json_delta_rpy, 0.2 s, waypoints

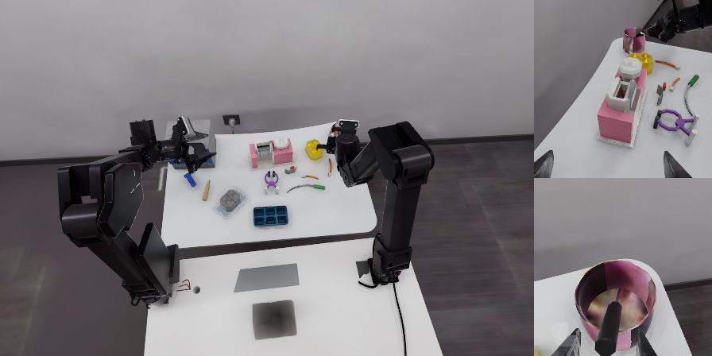R 455 -290 81, 87 -19 -46, -21 -98 2, 35. L 389 152 206, 31 -88 -35, -94 -33 0, 67. Camera -115 12 931, 46 -3 -89, -10 -100 -2

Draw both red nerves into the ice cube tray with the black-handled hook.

{"right": {"position": {"x": 5.4, "y": 0.2, "z": -2.8}, "rotation": {"roll": -0.2, "pitch": 0.3, "yaw": 0.2}, "grip": 0.00}, "left": {"rotation": {"roll": 0.0, "pitch": -0.3, "yaw": -0.3}, "grip": 0.77}}
